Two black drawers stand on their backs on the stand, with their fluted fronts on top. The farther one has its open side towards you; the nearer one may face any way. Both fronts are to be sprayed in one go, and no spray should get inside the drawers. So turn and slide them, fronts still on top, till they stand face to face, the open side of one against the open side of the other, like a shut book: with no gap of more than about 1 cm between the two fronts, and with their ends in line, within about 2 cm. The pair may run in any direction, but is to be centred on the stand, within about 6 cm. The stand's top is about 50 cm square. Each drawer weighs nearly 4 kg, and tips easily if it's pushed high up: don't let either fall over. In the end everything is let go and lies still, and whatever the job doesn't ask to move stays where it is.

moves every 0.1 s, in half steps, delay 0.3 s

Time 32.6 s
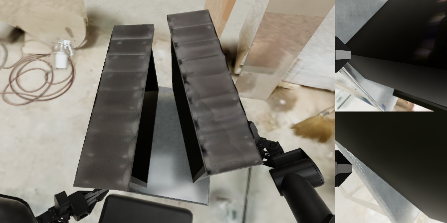C566 R544708306442571540565511575000e560613222 L433701253574545549559491420000e337618200

R491500536 L537500492506508490500
R489498530e479510522 L530500494506506492500
R496500516 L516502498503504497500
R500500506 L514502498501504498500
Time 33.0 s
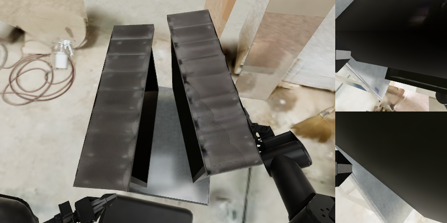C566 R541708315442572538564512576000e556614230 L440700249581537546553490416000e341622199

L514502498503504495500
L516502498503502495500
L515502500503502497500
L515500500503504497500
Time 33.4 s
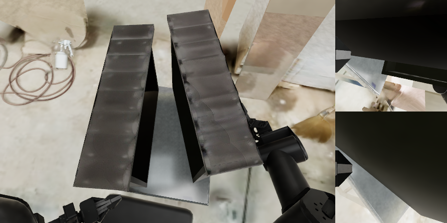C566 R540708318442572538564511576000e553615232 L444700248584533544549491414000e344625199

L512502499503504495500
L510502499
L506502500
hold
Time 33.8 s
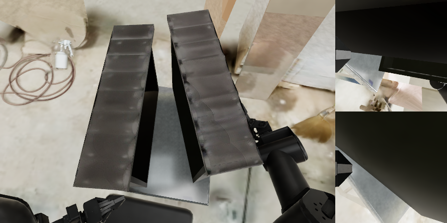C566 R540708318442572538564511576000e553616232 L448700247585529543547491412000e346627199

hold
hold
R483500498 L502502516
R468500496498500499500 L504500530502500499500
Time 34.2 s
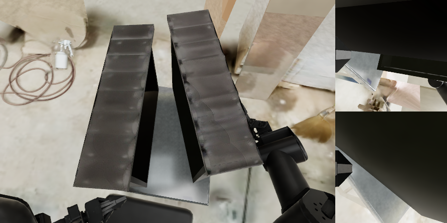C566 R540708318442572538564511576000e553615232 L449700247586528543547491412000e347628199

R465498495 L501498537
R474498495 L500500533
R479500491 L497502530
R479500491 L498500525
R472498489 L495500526
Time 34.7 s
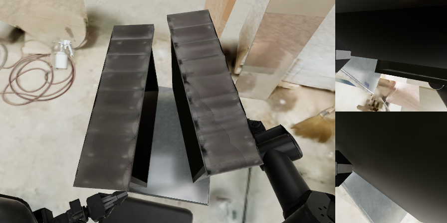C566 R535708317443573537564512576000e555615230 L450700252586527543546491412000e348629201

R461498485 L493500527
R450498484499500504500 L497500534500496500500
R444500484499504504500 L501500541500492500500
R438500483499504504500 L504498555502488499500
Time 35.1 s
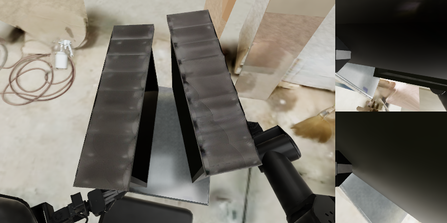C566 R533708316445574538566510575000e557614228 L450700256586527542546491412000e348630203

R433498482499504504500 L504494563504486499500
R432498485499504504500 L501494560504486499500
R432496485500504506500 L499494552502488499500
R432496487500504506500 L497494536502492499500
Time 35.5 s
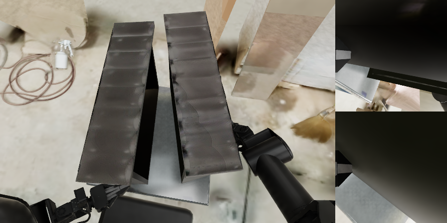C566 R525708314447574541569510572000e559614224 L451701260585528544548490413000e350631204

R435496488499504504500 L494494524504494499500
R453496494 L493494520
R455496493e492514492 L493494520
R457496495501502504500e491516490 L493494520
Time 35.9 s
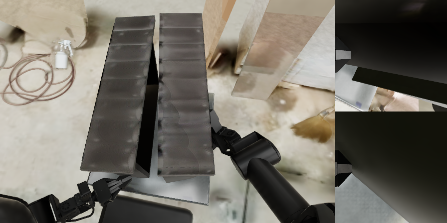C566 R515708312449574543573511568000e559614222 L452701265583528548552491415000e352632205

R453496496 L493494520
R455496493 L493494520
R462494496499500504500 L493494520
R466496497 L493494520
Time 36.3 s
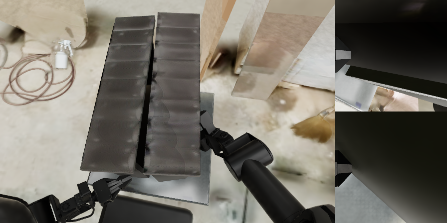C566 R511708312450574545574510566000e558616220 L452701265583528548552491415000e352633205

R468496498501500504500 L493494520
R466496497502500506500 L493494520
R464494495500500506500 L493494520
R462494496 L493494520
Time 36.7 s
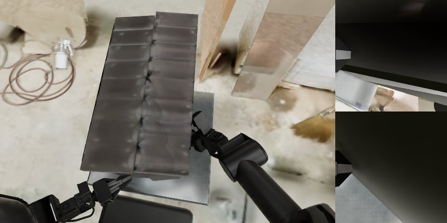C566 R507708311451574545575510565000e558617220 L452701265583528548552491415000e352633205

R464494497500498506500 L493494520
R468494496500498506500 L495494520
R470494496500498506500 L494494518
R470494496500496506500 L494494518
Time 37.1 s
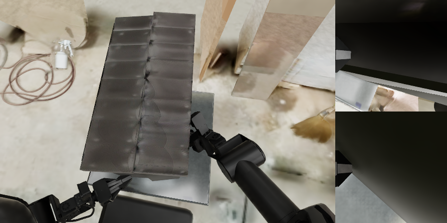C566 R506709311452574546576510564000e557617220 L452701265583528548552491415000e352633205

R470494496500496506500 L495494520
R470494496500496506500 L493494520
R470494496500496506500 L492494519
R470494496500496506500 L494494518
R466494497500496506500 L495494520
R460494496500496506500 L495494520
R462492496500496506500 L494494518
R464492495500496506500 L494494518
R466492497500496506500 L494494518
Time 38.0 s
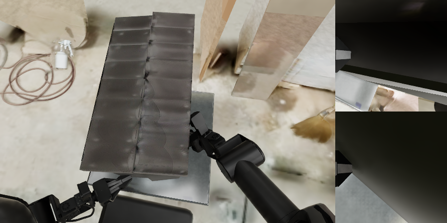C566 R505709311452574547577510563000e557617220 L452701265583528548552491415000e352633205

R466492497500496506500 L494494518
R466492497500496506500 L494494518
R466492497500496506500 L494494518
R466492497500496508500 L494494518
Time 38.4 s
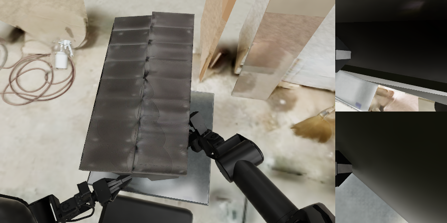C566 R505709311453575546577510563000e557618220 L452701265583528548552491415000e352633205

R466492497500496508500 L494494518
R484490494500496508500 L481492507
R500486492500496506500 L470488496
R526478489 L450484484
R551472489 L441480474
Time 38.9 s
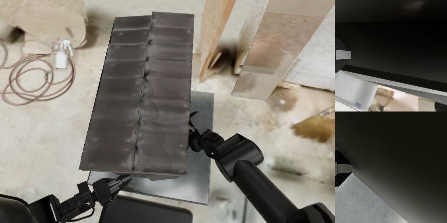C566 R505709311452575546577510564000e557617220 L452701265583528549552491415000e351632204

R565464487502502499540 L434476476498500501540
R560456486502502499540 L433470482498500501540
R548462487500500500540 L443474486501500502540
R546454488500500500540 L444468490500500500540
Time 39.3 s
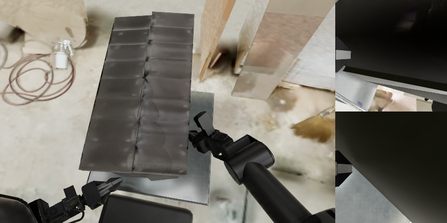C566 R511704309449573545575512565004e561613218 L442697262582527550554492416004e345627203

R545442484500500500540 L438458494500500500540
R544446486500500500540 L444460498501500502540
R534456487500500500538 L456466497498500501537
R517474493500500500524 L477480498500500500524
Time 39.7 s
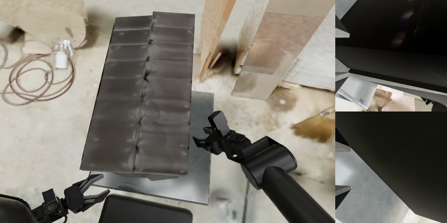C566 R522693306449573546575512565068e568605212 L429689260582527550554492416069e335618203

R506490498500500500512 L489494499500500500511
hold
hold
hold
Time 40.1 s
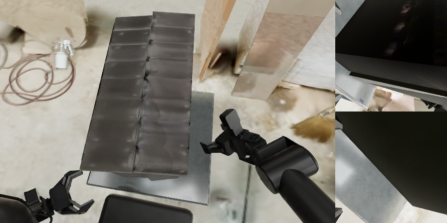C566 R527688304449573546575512565105e571599209 L424685260582527550554492416106e329611205

hold
hold
hold
hold
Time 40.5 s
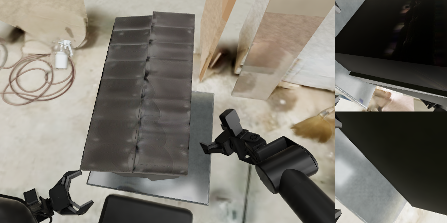C566 R526688304449573545575512565107e571599209 L424685260582527550554491416107e329611205

hold
hold
hold
hold
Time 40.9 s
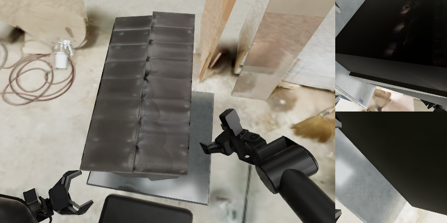C566 R526688304449573545575512565107e571599209 L423685260582527550554491416107e329611205

hold
hold
hold
hold
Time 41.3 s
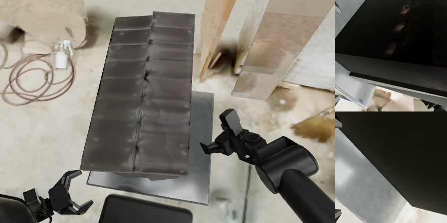C566 R526688304449573545575512565107e571599209 L423685260582527550554491416107e329611205

done
